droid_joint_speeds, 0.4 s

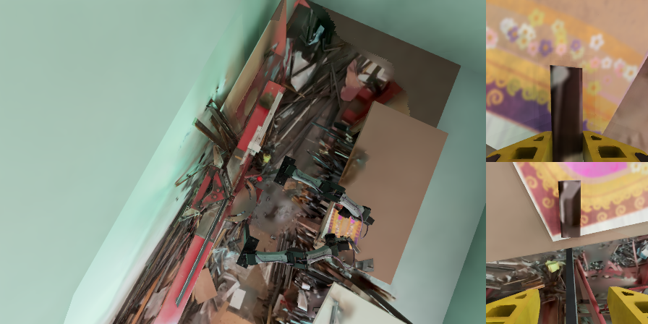R joints 171 138 120 -73 0 0, -460 -238 126, 1 0 -100, 15 99 0, 44. L joints -147 162 142 -50 0 0, -504 -17 36, -28 -18 -94, -55 84 0, 19. Camera 237 -117 1578, 4 -8 -100, -90 -43 0

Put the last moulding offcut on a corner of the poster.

[0.00, 0.00, 0.00, 0.00, 0.00, 0.00, 0.53, 0.00, 0.00, -0.01, 0.01, 0.00, 0.00, 1.00]
